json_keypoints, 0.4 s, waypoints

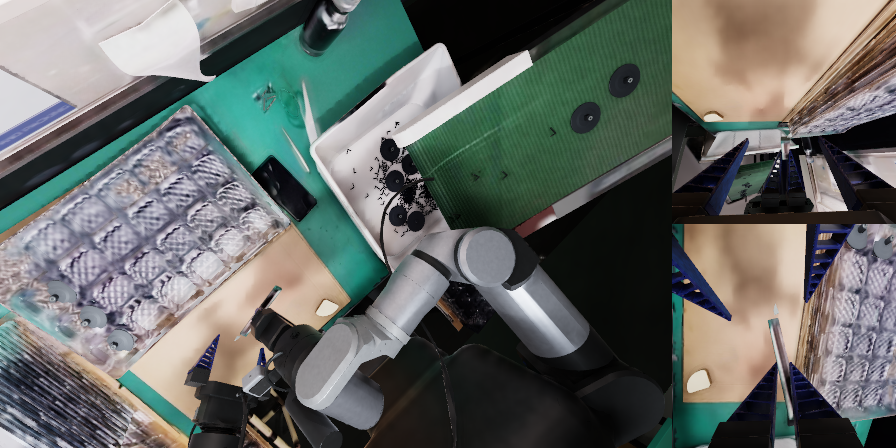R 278 135 142, 12 26 -96, 97 19 17, 18. L 245 215 125, 34 -58 -74, 92 38 11, 103. Camera 540 26 753, -32 -21 -93, -54 -76 36
{"right": {"points": [264.3, 103.3, 256.4, 260.0, 131.3, 138.3, 296.9, 138.4, 144.8]}, "left": {"points": [205.2, 284.4, 214.4, 302.0, 238.2, 132.6, 188.9, 191.0, 118.4]}}

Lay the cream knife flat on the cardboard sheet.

{"right": {"points": [264.4, 103.2, 256.4, 268.8, 132.9, 139.8, 288.2, 136.6, 143.2]}, "left": {"points": [216.9, 258.1, 207.4, 313.9, 211.6, 126.0, 200.6, 164.7, 111.4]}}
